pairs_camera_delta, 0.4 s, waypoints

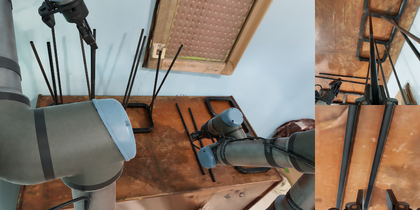R 191 169 1136, -33 42 84, -90 13 -42, 34. L -224 -210 799, 20 57 79, -36 -71 60, 12. Camera 920, 20 -69 -69

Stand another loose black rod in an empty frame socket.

R: position x=-2 y=+4 z=+6 rotation rx=-7.9 ry=+3.5 rz=-0.3 grip=-1 | L: position x=+0 y=+3 z=+3 rotation rx=+0.1 ry=+0.1 rz=+0.1 grip=-12
